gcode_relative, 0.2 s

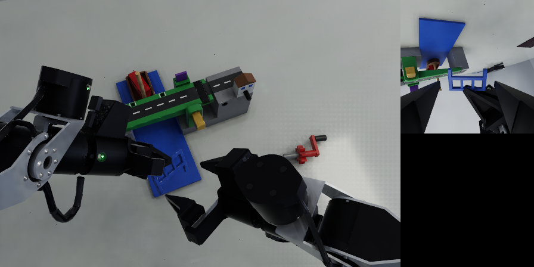R 248 -12 156, 56 62 -56, -56 77 30, 82. L 291 21 163, 4 -69 -72, 55 62 -56, 6. Camera 109 2 636, 41 -9 -91, -22 -98 0

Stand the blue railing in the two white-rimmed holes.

T1 G91 G1 X-4.2 Y-26.5 Z4.1 A0.0 B0.0 C0.0 S83.6
T2 G91 G1 X9.1 Y1.5 Z0.8 A0.0 B-1.6 C-2.1 S0.0
